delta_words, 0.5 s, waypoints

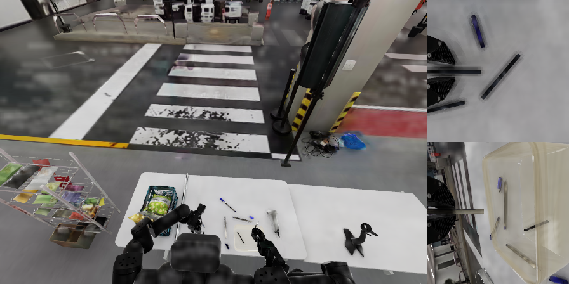R 271 1202 386, -25 48 84, -96 -22 -16, 8. L -113 1362 426, 0 100 0, 93 0 -38, 18. Camera 1377, 0 72 70, 100 -1 0

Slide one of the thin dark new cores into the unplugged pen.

R right 0 close 8 L right 2 away 1 tipaway 0 close 1
